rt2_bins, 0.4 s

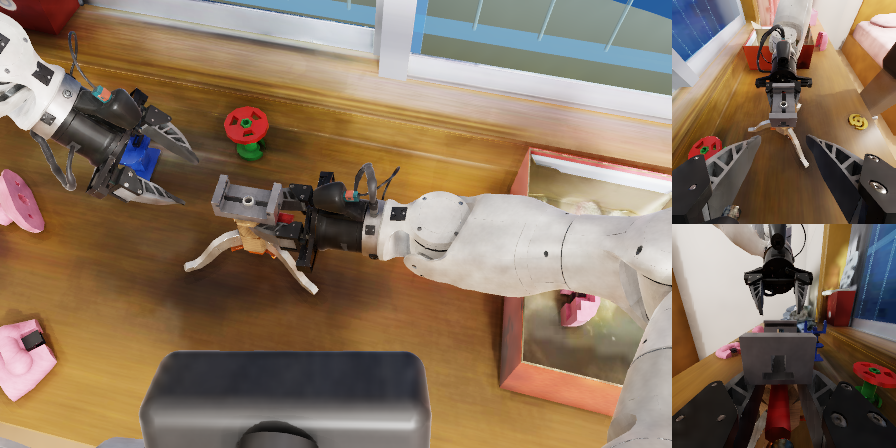R 422 98 120, 18 98 -10, 98 -18 -2, 30. L 438 187 188, -13 -70 -70, -98 18 0, 60. Camera 0 -25 854, 49 2 -87, 2 -100 -1

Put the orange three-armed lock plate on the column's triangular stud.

0 128 128 122 128 128 128 255 128 128 128 128 128 128 70
